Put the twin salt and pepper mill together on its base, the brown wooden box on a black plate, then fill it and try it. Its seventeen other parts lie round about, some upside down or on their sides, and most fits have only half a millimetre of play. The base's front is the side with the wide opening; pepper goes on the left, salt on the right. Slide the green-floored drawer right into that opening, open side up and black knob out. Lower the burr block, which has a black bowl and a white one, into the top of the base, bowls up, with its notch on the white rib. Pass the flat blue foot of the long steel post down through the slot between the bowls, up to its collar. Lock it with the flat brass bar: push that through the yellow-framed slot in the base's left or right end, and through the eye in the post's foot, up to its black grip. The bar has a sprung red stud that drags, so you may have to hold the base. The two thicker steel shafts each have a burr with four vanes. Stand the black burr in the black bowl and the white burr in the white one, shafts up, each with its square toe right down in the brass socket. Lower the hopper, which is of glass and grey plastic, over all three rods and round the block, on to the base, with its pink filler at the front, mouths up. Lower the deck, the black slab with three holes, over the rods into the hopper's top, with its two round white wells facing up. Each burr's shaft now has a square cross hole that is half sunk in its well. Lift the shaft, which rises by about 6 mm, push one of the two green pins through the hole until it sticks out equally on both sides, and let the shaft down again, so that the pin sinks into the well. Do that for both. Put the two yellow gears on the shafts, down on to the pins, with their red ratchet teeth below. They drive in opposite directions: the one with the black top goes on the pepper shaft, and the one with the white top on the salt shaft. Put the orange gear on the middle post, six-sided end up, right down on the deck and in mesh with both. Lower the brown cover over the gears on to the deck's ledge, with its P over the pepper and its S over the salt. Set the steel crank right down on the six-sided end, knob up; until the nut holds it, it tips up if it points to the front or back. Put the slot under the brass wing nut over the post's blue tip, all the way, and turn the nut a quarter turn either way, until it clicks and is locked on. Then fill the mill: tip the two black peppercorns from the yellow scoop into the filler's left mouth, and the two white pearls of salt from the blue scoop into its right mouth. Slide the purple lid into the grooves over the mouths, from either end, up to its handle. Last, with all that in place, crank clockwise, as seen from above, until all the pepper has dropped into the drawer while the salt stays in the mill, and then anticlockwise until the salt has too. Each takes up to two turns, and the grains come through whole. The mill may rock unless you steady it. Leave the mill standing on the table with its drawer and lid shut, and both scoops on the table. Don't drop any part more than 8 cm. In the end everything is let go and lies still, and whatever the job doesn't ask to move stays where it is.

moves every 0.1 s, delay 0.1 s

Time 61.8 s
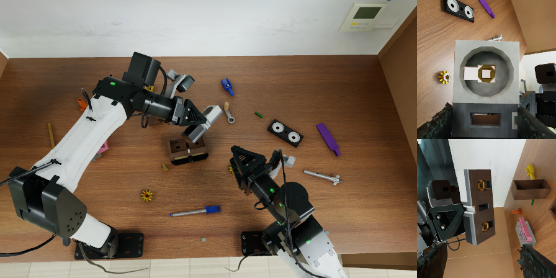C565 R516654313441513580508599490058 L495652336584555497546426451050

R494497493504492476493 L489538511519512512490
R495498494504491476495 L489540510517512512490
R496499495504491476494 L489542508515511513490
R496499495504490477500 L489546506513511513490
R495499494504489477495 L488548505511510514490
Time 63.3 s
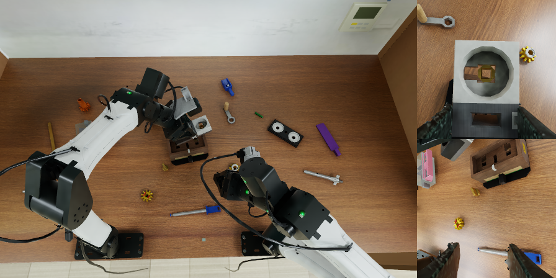C565 R509669302447571547583555510038 L488677343562578510533486407050

R497499500505485480500 L490538497503506510490
R497498500505484481500 L490536496502505510490
R496498501506484482500 L491535496502505510490
R496498501505483483500 L491534496501504509490
R497499500505483482500 L491533496501503509490
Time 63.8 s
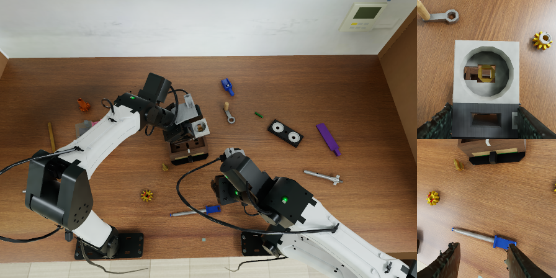C565 R508674299458584535590533528038 L487682344558581514527498404050

R496499501504482483500 L491532495500503508490
R495500501504482483500 L491531495499502508490
R495500502504481483500 L492530494498502507490
R495500501504481483500 L492529494498501507490
R495500502504481484500 L492529494497501507490
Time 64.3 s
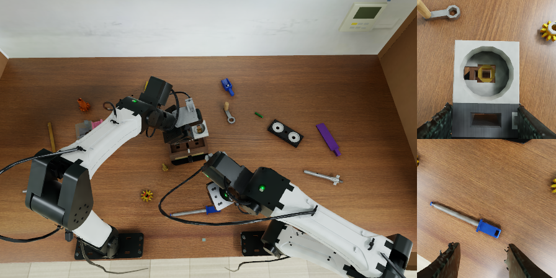C565 R506678296472593524586514549038 L486685345555582517523504403050

R494500502503480484500 L492529494497501507490
R495501502502480484500 L492529494497501506490
R494500502502480485500 L493531494496500506490
R494500502502479486500 L493531493495500506490
R494501501501479486500 L493531493495499506490
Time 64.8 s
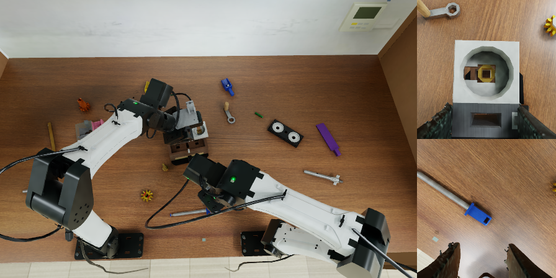C565 R505683294490598514573498568038 L486687345555582517521507403050

R494502501501479486500 L492530493495499505490
R493502501500478486500 L492529493495499505490
R493502502500478486500 L492529492495499505490
R493502502499478486500 L493528493495499505490
R493503502499478486500 L492528493495499505490
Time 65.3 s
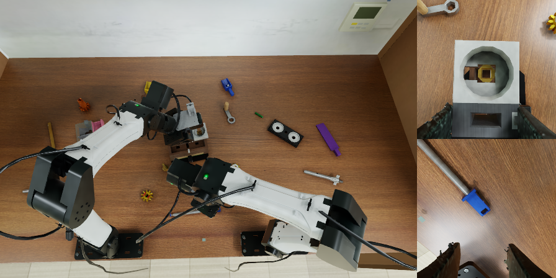C565 R503688291506600507552490585038 L486690345554582518521507403050

R493503502498478486500 L492527493495499505490
R493503502498478486500 L492527492495499506490
R492503502497477487500 L492527493495499506490
R492504501497477487500 L492526493495499505490
R492504501496477487500 L493526493495500505490
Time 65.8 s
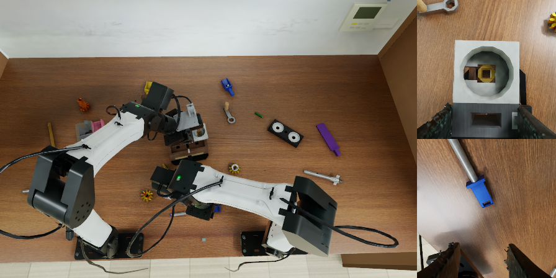C565 R502692289525597503527490596038 L486691345554582518521507403050

R493501503498483492500 L493525492495500505490
R493500504498485493500 L493525492495499505490
R493500504498485492500 L493521493496499505490
R493502503498485491500 L496512497498499503490
R493503503498484491500 L498504500
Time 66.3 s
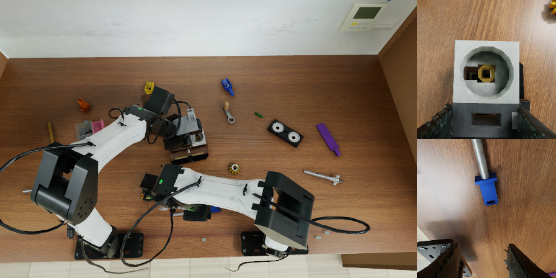C565 R501694287537593502507495600038 L484697343551585514521504402050

R493502503497484492500
R492502503497484492500
R494500504498488494500
R495498505500491497500
R495496505501494499500
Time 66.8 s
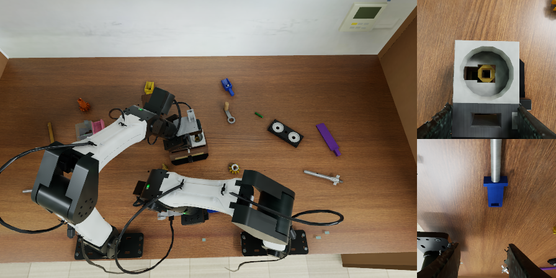C565 R500697286546589502493501600038 L484697343550585515522504402050

R495496505502495499500
R495496505502496499500
R496496505502497499500
R497497505502497499500
R498498503
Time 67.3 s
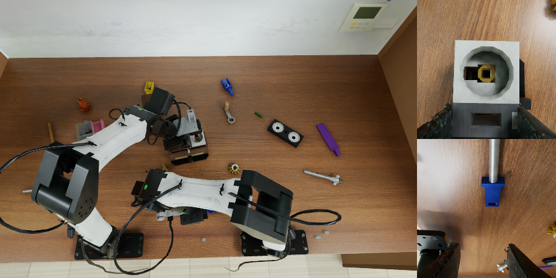C565 R499696287546589504489501599038 L484697343550585515521504402050

hold
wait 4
L499500501
L499503500499500500490
L499505500498500501490
L499507500
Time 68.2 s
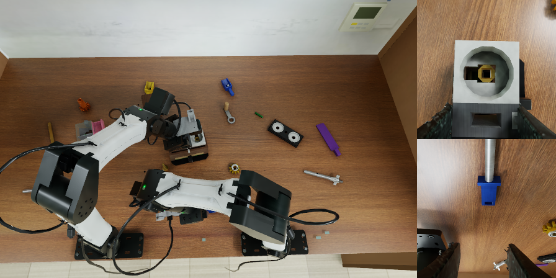C565 R498696287547588506488500599038 L484697343550585514521504402050

L499508500497500501490
L499507500
L499507500498500501490
L499505500
L499505500
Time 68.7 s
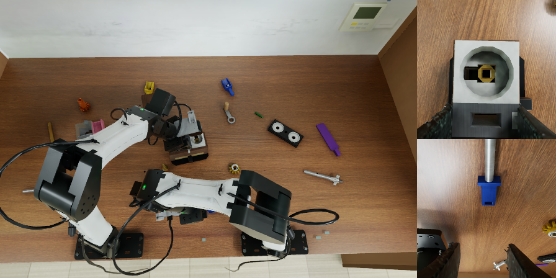C565 R498696287547588506488500599038 L484700343549586513522502402050

L499504500
L499504500
L499504500
L499504500
L499504500
L499504500
hold
L500493501
L501491501
L501492501
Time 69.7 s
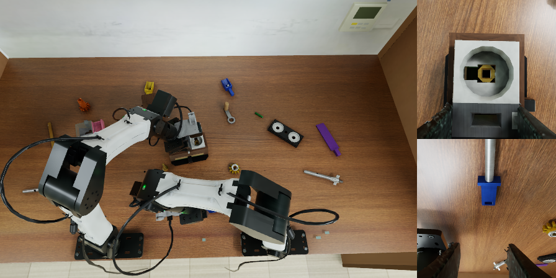C565 R498696287547588506488500599038 L483703343548587510521499402050

L500492501
L500495501501500499490
L501498500
L501500499500500500490
L501500499500500500540
L501500500500500500540
L501500500500500500534
L500500500500500500505
hold
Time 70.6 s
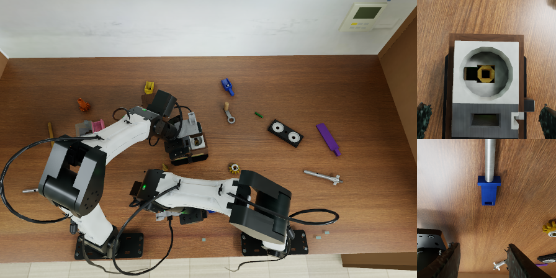C565 R498696287547588506488500599038 L483703343548587510521499402090

hold
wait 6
R487507499500500500507 L497494500
R474513498500501500507 L494489500
R472515498 L494486502
R479511498 L490475503502499499500
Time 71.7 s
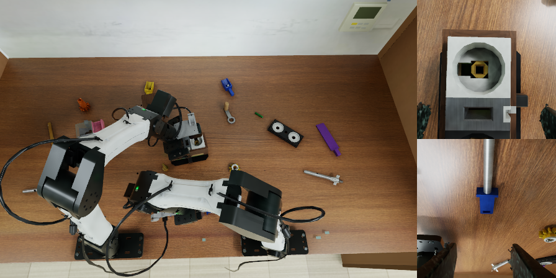C565 R494698287548588507486500599044 L483702341548588508521498402091

R485507498 L484468501
R488505499 L483464502502498499500
R489505499 L478467504504493498491
R489506499 L471474502503488499491
R490505498 L469482500500486500495
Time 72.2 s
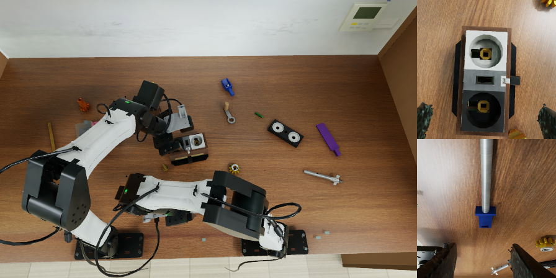C565 R488701287548588507487500599044 L476688341548587513525500403086

R492505498499501501505 L464491495497483501491
R493505499499501501505 L459500493496481501491
R495504499 L464505493495483502495
R496504499 L462507492495481502492
R497504499 L459509492495479502492
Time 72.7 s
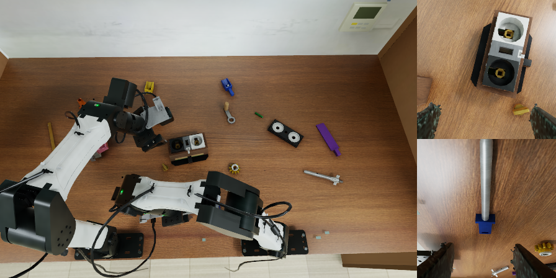C565 R486702287548588506487500599048 L463680341546585525543503410073

R497504499 L464511492495482502495
R497504499 L463511493495481501491
R496505499 L460513492494480501492
R496505499 L465514492494482501500
R497505499 L464514492495482501495
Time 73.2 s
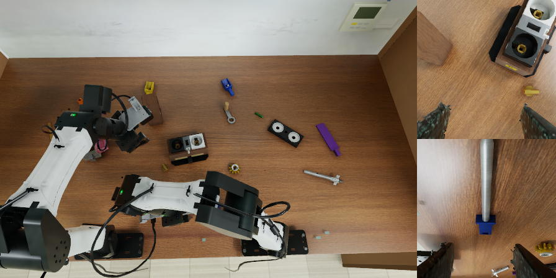C565 R486703287548587506487500599048 L448679340540585534563502422060

R497505500 L460516491495480501495
R497505500 L465515492495483501500
R499506500 L464515493496482501495
R500508501 L461516493496480501495
R501507501 L466516493496482501500
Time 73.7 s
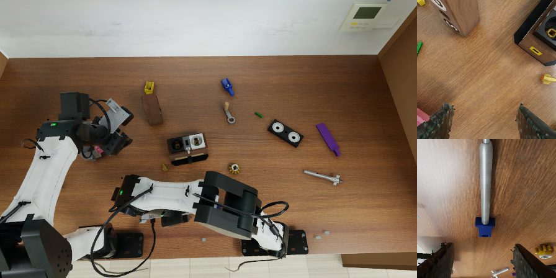C565 R485703287548588506487500599048 L434680338532585541578501437052

R503508501 L465515494496482500500
R505509501 L461515493496481500500
R506509500 L466515494496483500500
R507509500 L465516493496482500500
R507509500 L461516493497480500500
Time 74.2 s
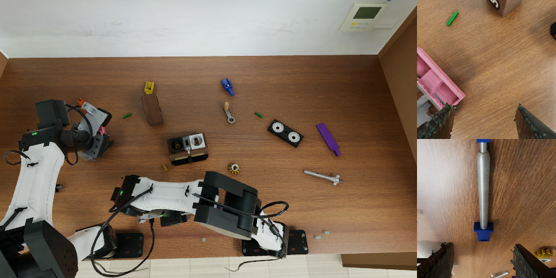C565 R484704287546589507487499599048 L420681336522586546589501455051

R507509500 L466516492496482500500
R508509500500501498500 L466516492496482500500
R508509500 L462517492496481499500
R508508500 L466517492496483499500
R507508500 L465521491496482499500
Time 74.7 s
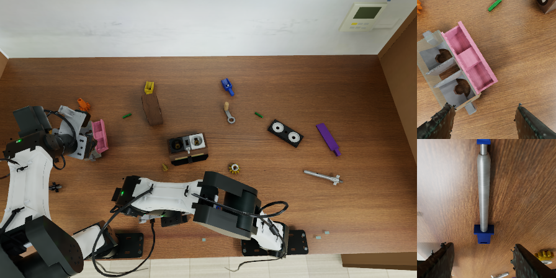C565 R485705287546589506487500599048 L406682335511585551597502476051

R507508500 L463524491495480498500
R507508500 L468525490494482498500
R508508501 L467527490494481497500
R508508501 L463527490495480497500
R508507500 L467527490494482497500
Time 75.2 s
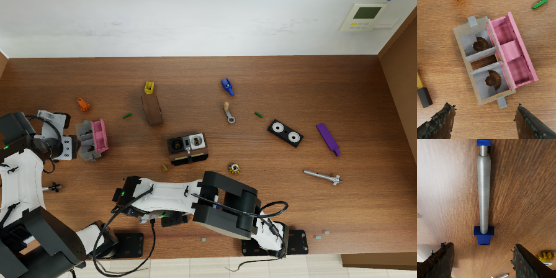C565 R485706287546589507487499599048 L392684334499584554600503497051

R507507500 L468530489494482497500
R507507500 L465532489495480497500
R507507500 L468533488495481497500
R506505500 L469537487494481496500
R503503501 L470537487495481496500
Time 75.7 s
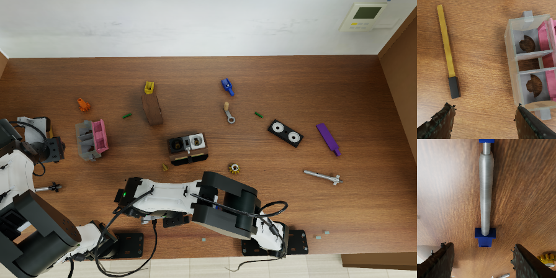C565 R486707287547588506487500599048 L378689333488584553598503518051

R501502501 L475535487494484496500
R501502501 L481535487494486496500
R501501501 L484533489495488496500
L486533489495488496500
L492529489495491496500
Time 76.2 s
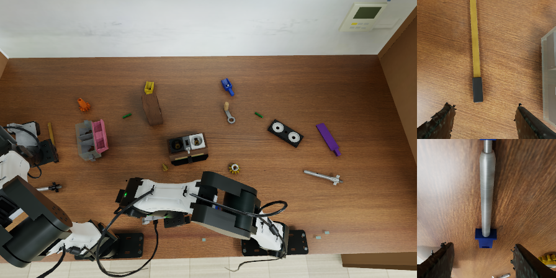C565 R487708287547588506487500599048 L368696332481584550595502532051

L496528491495493497500
L498527493495495497500
L499529493495495497500
L501529493495496497500
L502528493495496497500
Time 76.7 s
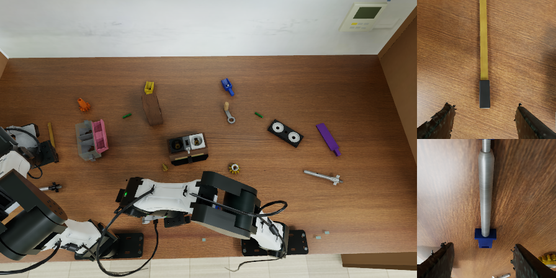C565 R487708287547588506487500599048 L366700332479584550593502536051

L502528493495496496500
L502527493495496496500
L502524493495497497500
L503522492496497497500
L503520492496497497500
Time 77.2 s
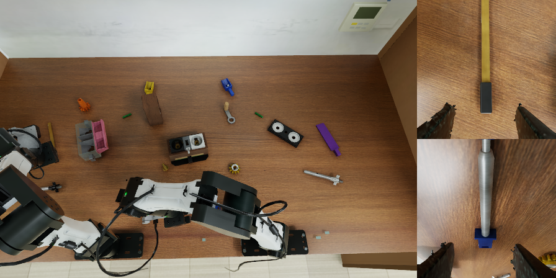C565 R487708287547588506487500599048 L365703333479585549593501537051

L504520491495497497500
L504519491495497497500
L503519491495497497500
L503515493496497497500
L501508496498498499500
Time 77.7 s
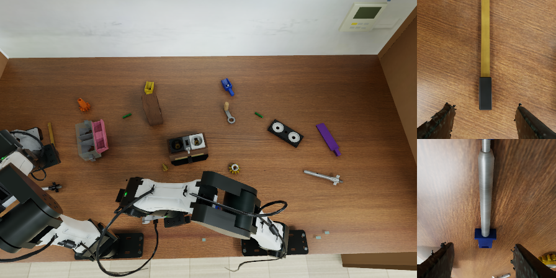C565 R487708287547588506487500599048 L366706331481586546593501538051

L500503498
hold
hold
hold
hold
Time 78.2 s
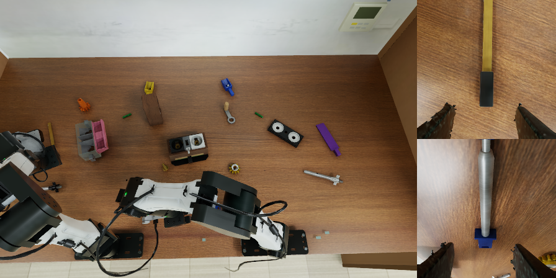C565 R487708287547588506487500599048 L366708330480587545592501539051

R502508500
R503514501
R507517501
R508513500
R507510500
R506508499
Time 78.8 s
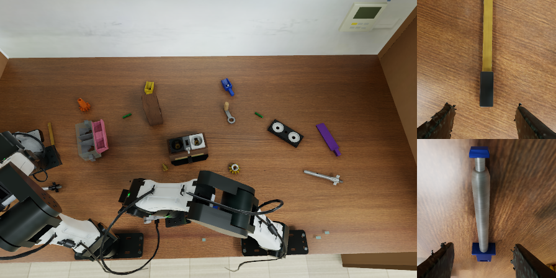C565 R487713287546588506488500599048 L366708330480587545592501539051

R507509500
R507509500
R507509500
R507508499
R506505499
